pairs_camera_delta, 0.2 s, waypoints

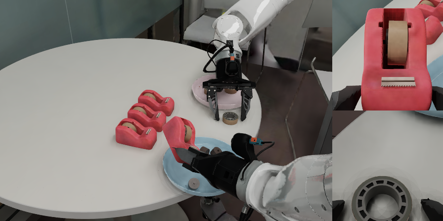R 178 18 946, -1 96 -26, -100 -1 3, 58. L 43 88 720, -64 -22 73, 69 24 68, 50. Camera 562, 0 -82 -57

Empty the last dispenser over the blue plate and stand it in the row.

R: position x=+0 y=+0 z=+0 | L: position x=+6 y=+0 z=-2 rotation rx=-0.5 ry=-1.0 rz=+2.4 grip=-42
